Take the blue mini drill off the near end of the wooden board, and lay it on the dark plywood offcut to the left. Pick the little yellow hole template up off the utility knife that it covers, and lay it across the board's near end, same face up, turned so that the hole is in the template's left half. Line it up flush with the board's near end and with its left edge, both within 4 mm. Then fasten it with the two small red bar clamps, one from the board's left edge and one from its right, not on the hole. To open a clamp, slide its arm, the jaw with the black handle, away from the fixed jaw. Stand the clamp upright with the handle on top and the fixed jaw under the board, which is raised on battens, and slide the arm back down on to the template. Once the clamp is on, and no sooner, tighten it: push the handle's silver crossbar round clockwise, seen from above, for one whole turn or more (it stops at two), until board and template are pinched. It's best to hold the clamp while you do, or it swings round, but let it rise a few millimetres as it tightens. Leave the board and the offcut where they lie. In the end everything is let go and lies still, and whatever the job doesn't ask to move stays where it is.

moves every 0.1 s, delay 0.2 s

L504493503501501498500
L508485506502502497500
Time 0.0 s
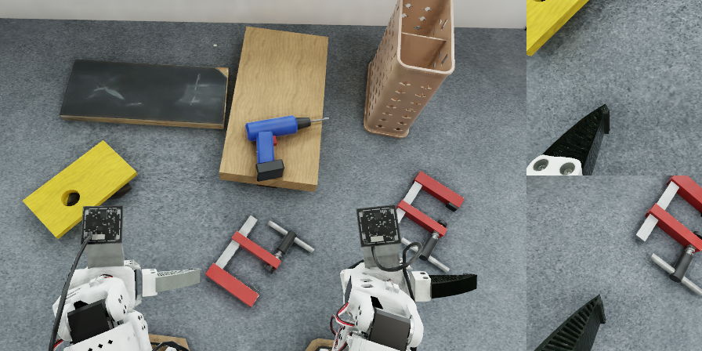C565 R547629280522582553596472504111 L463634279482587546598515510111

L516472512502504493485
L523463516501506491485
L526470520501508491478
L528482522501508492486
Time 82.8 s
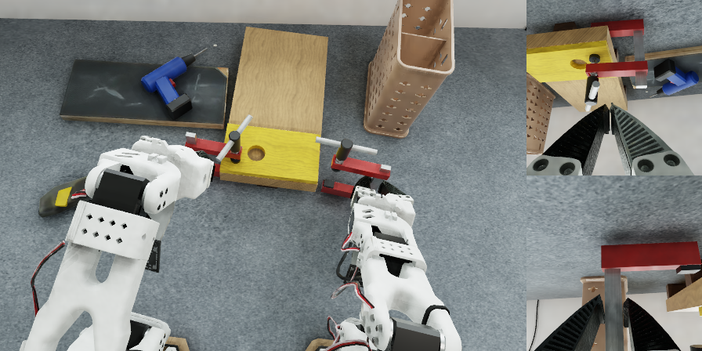C565 R541628309519567572402505521012 L486604303517580558404502527000

hold
hold
R499499501 L504496502500502500500
R498499503501499501490 L508491503500504500500
R495500503 L521493507500509500500
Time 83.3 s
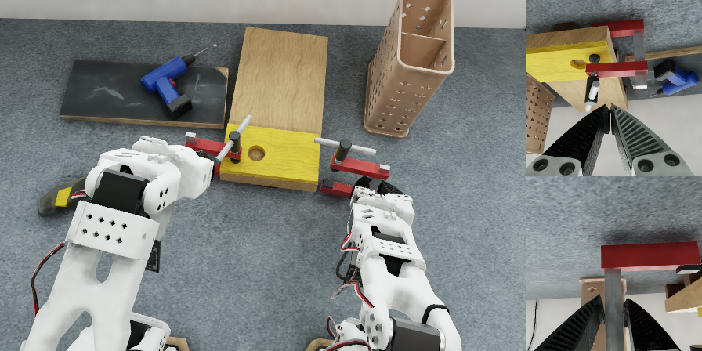C565 R541628309519567572402506521012 L486604303517580558404502527000

R494501504500498501490 L531498510501512500500
R495500504 L528500509501511500500
R493499505501498501490 L529498509501510499500
R491499505501497501490 L533499511501511499500
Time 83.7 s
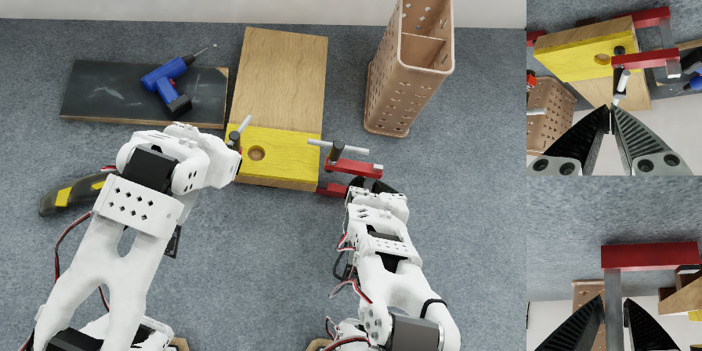C565 R539629309516568572402506517012 L495603305524582553408502539000

R492499505501497501490 L533499510501510500500
R493498504501497501490 L528499509501508499500
R493498504 L522499507501506499500
R494498503501498501490 L517500505500504500500
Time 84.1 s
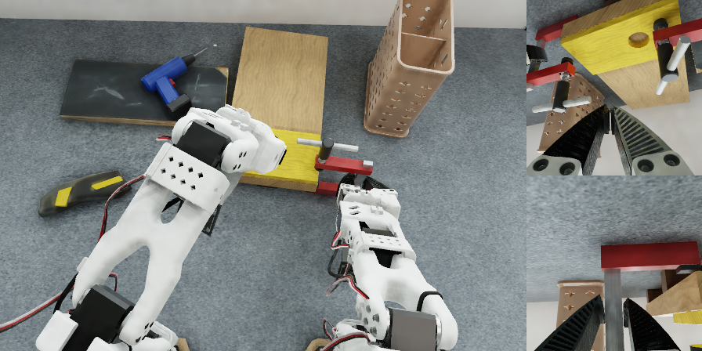C565 R536630310512568572401505512012 L507603309531581549415501552000

R495498503 L515499504500504500500
R496499503500499501490 L512499504500503500500
R497499503 L510499503
R499499502 L506500501
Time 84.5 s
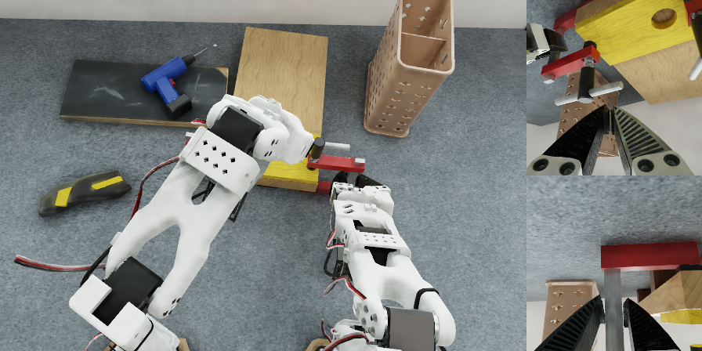C565 R534630311510568573401505509012 L514603311534581547418501557000

R498499502501500501490 L505499501501501500500
R497499503501499501490 L506499502501502500500
R496499503 L508500502
R495499503501498501490 L508500502500502500500
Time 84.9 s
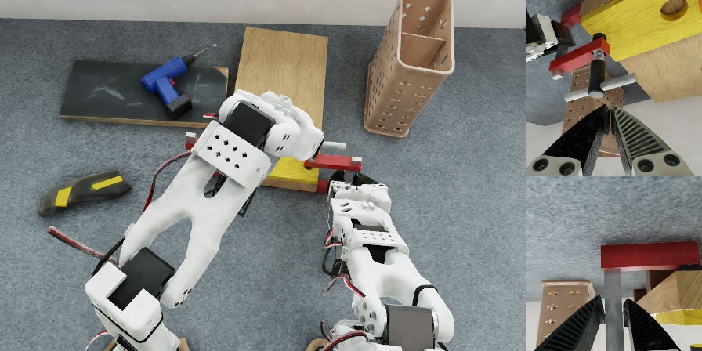C565 R533630311508568573400505507012 L517603312535581546419502559000

R496499502 L506500501
R499499502 L503499500
hold
hold
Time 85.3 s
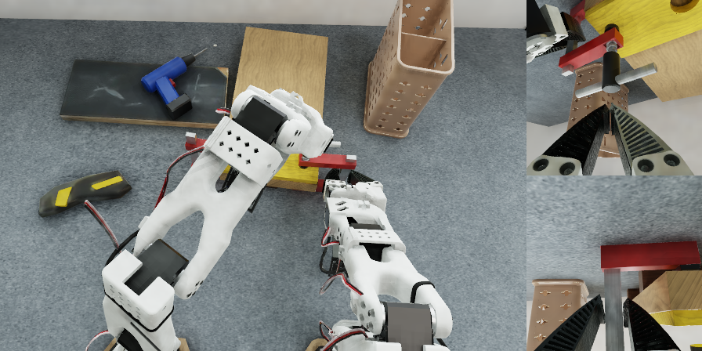C565 R531630312507568573400505505012 L519603313536581546420501560000

hold
L500501500
L500502500
L499506500
L499509500
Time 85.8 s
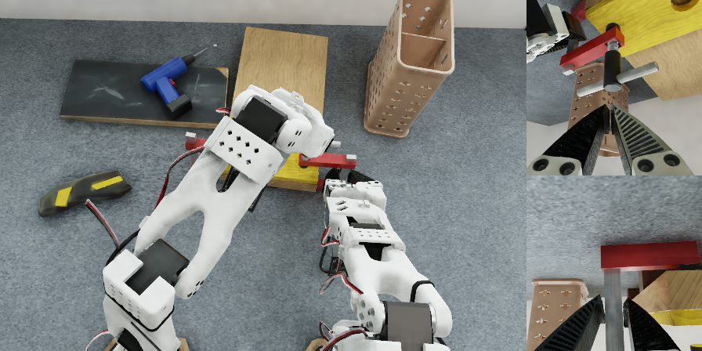C565 R531630312507568573400505505012 L519603313536581546420501561000

L499510500
L499510501
L499512501
L499515500
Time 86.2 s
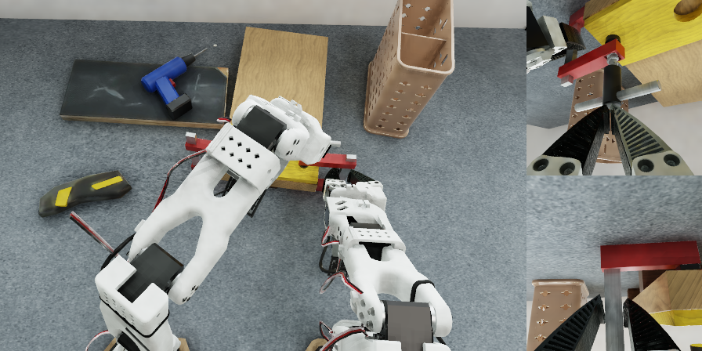C565 R531630312507568573400504505012 L519607313537581546420501561000

L498518499
L498519498498500501500
L498513498
L497510498497500502500
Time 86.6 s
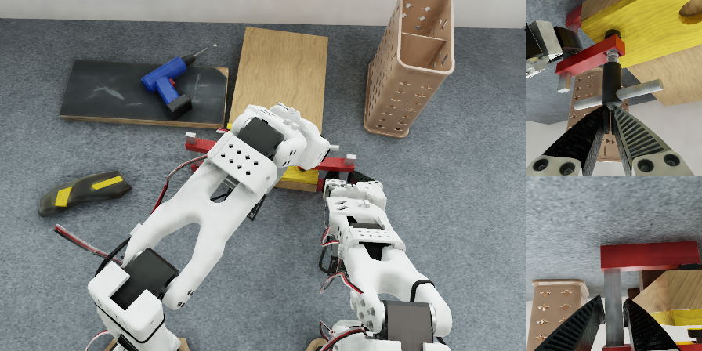C565 R531630312507568573400504505012 L520609314538579549420501561000

L497509498497500503500
L497509498497500503500
L497509498497500502500
L497509498497500502500
L497502498497500503500
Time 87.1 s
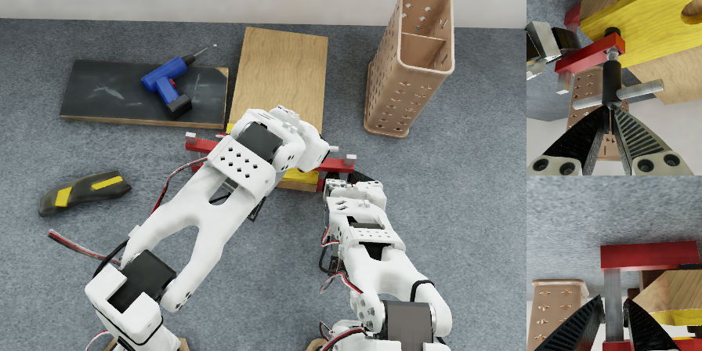C565 R531630312507568573400504505012 L520610314539577550420501561000

L498496498497500503500
L499492498497500502500
L500488501
L499489495502501499500
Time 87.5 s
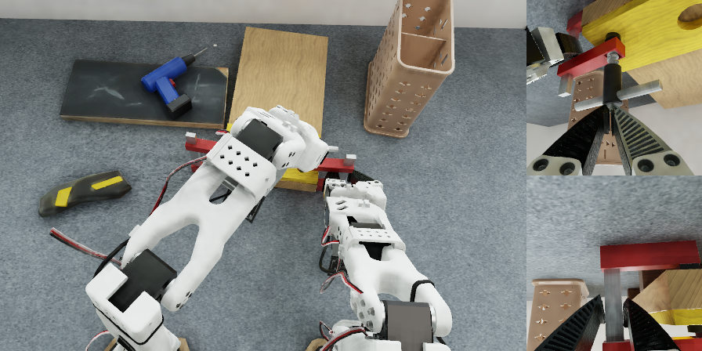C565 R531630312507567574400504505012 L519610313537580547420501561000

L497490490504502497500
L498492492503501497500
L500490495504501497500
L500489495505502496500
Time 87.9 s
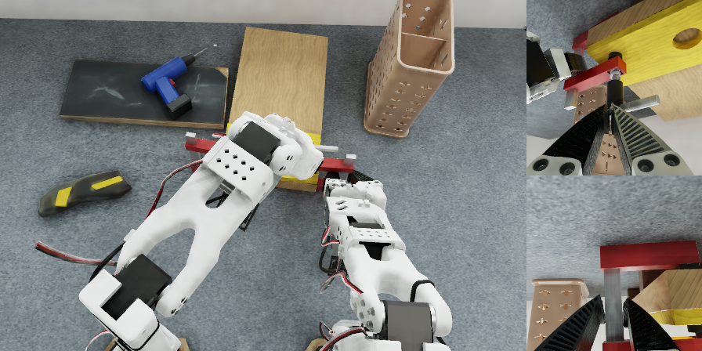C565 R531630312507567574400504505012 L517611310534584543421502561000

L501489494505502496500
L501489495505501496500
L501489496505501496500
L500489496505501496500
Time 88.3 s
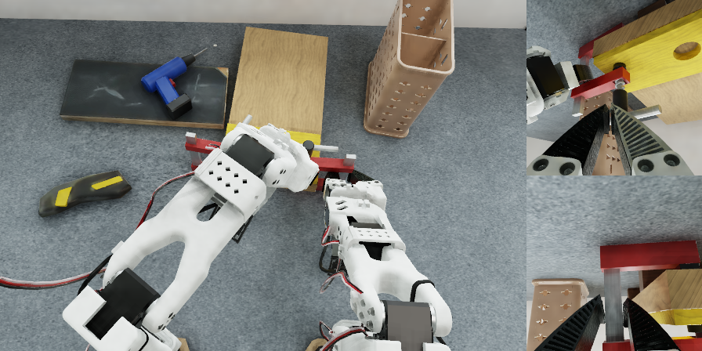C565 R531630312507567574400504505012 L516611307535584542421502562000

L500489496505501496500
L502489499505501496500
L503489502505501496500
L504489502505501497500
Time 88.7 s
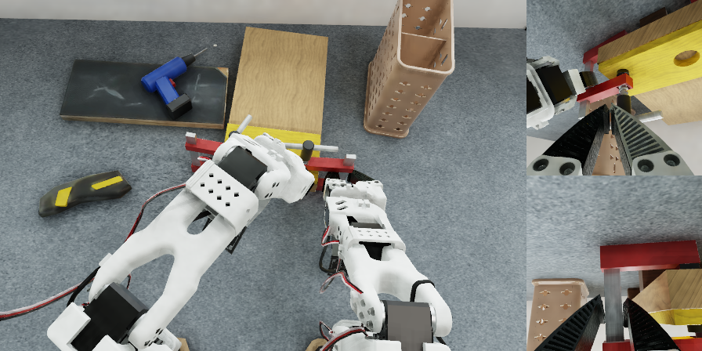C565 R531630312507567574400504505012 L515611304535584542422501563000

L503489502505500496500
L503489502504500496500
L503489503505501497500
L502492502503501498500
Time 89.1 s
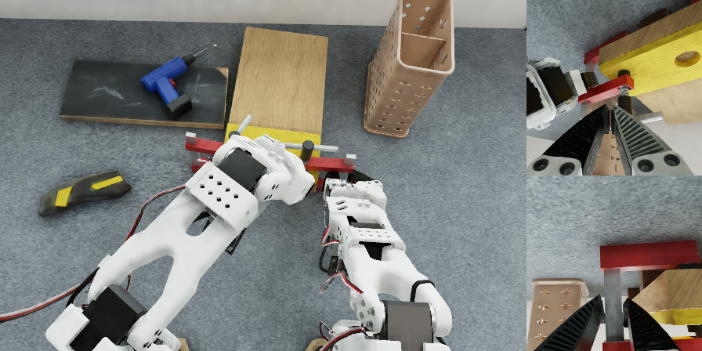C565 R531630312507567574400504505012 L515611304536583542422501563000

L502494501
L501497501
hold
hold
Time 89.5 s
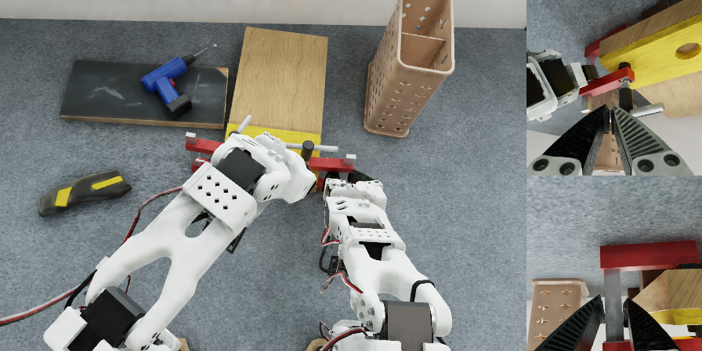C565 R531630312507567574400504505012 L516610304537582543423501563000

R500500500 L502502503
R499501499499500501490 L502505506501499499500
R500501499 L502509508
R500502498498501501490 L501514507498499501500
R500502498 L498513507498498502500
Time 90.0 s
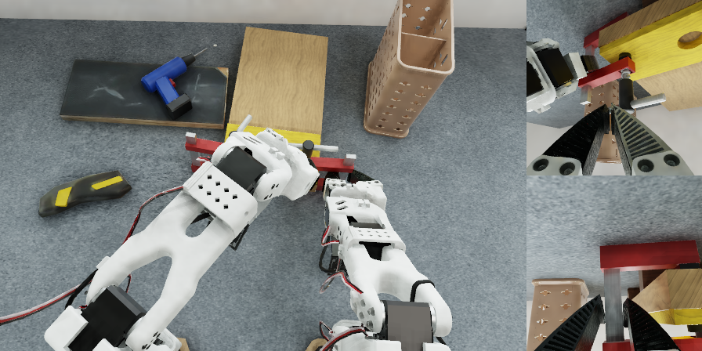C565 R531630312507567574400504505012 L517609305539579546423501563000

R499501499 L496510506499497501500
R499501499 L493508507499496501500
L489507509498495501500
L489506510498494501500
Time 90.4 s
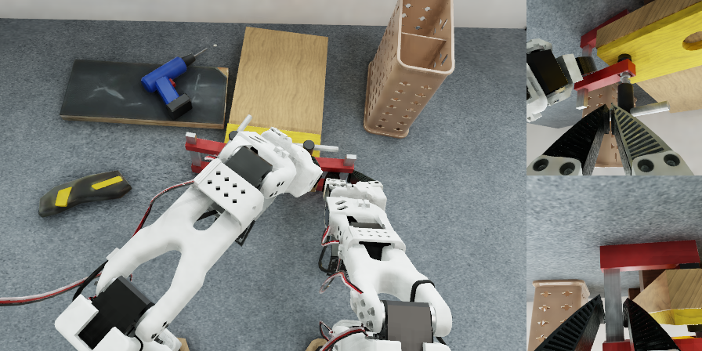C565 R531630312507568573400503506012 L518611307540579547423501563000

L490504511499494501500
R500501499 L491505512498495501500
R500500500 L492503513499495501500
R500499500 L495503515499495501500
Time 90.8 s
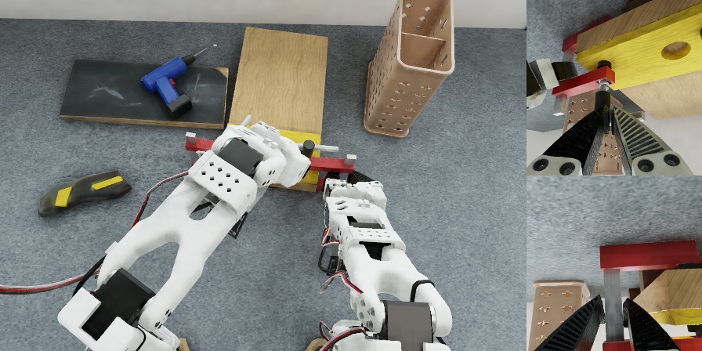C565 R531630312507568573400503506012 L514613311535580548418502558000

L496504516498495501500
R500499500500500500490 L501504516498497501500
L504504515
L509503512499501501500
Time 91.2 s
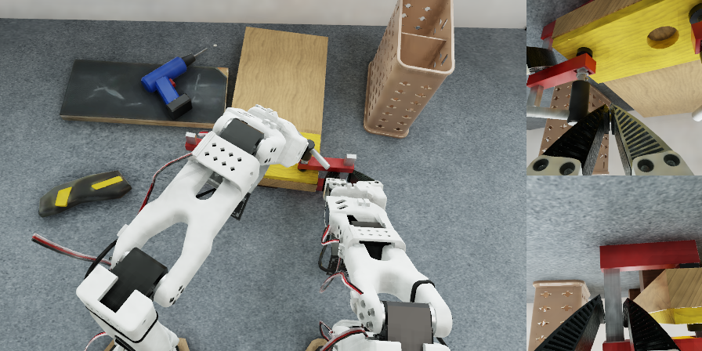C565 R531630312507568573400503506012 L514613316533580550416502554000

L511503509499502501500
L514503504499503501500
L515504500499504501500
R500499500 L518504495499506501500
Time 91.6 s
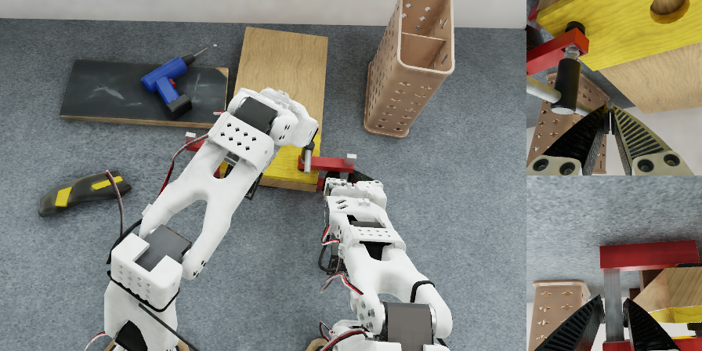C565 R531629312507568573400503506012 L517613321533580550416502553000

L517504492498506501500
L515505488498506501500
L513505486498506502500
R500499500 L509505484498506502500
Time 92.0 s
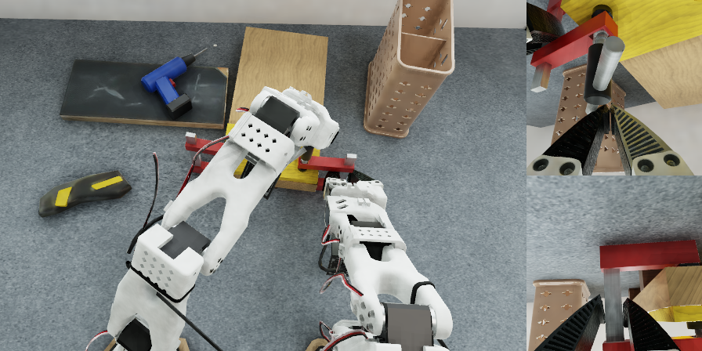C565 R531629312507568573400503506012 L524612320537580548420501560000

L506503483499506501500
L501504483499504501500
L498504483499503501500
L493505485
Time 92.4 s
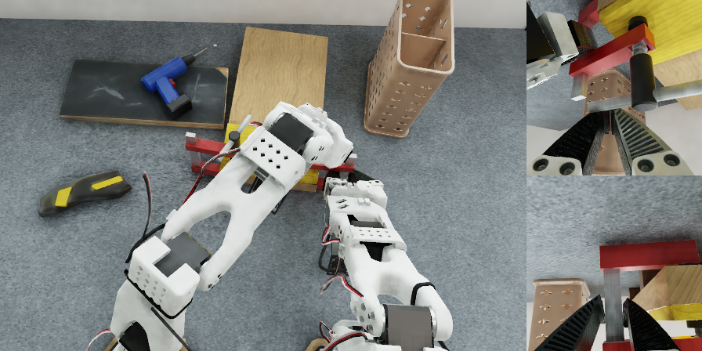C565 R531629312507568573400503506012 L527612314540580545425501566000

L490505486
L486505490499499501500
R500499500 L483505493499497501500
L480506498498495502500
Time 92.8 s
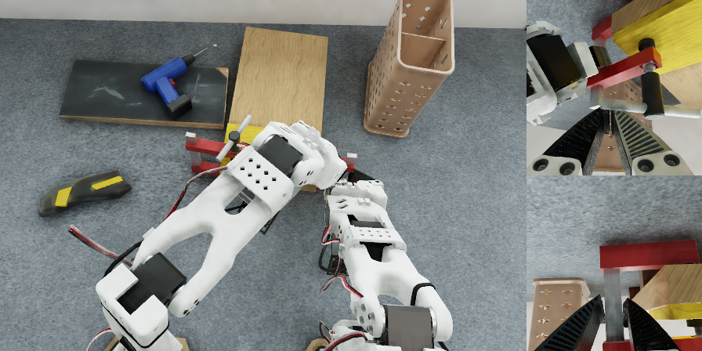C565 R531629312507568573400503506012 L525612309542579544426501567000

L480506502498494502500
L479505507498492502500
L480505510498491501500
L482505513498491501500
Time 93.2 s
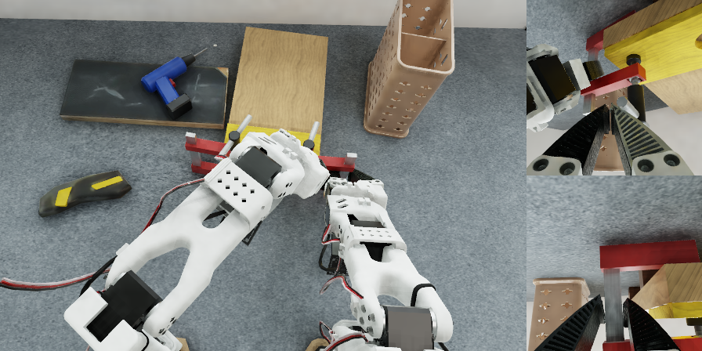C565 R531629312507568573400503506012 L520612307541579546424501565000

L484505515498492501500
L489505517498493501500
L492505518498494501500
L497504517498496501500
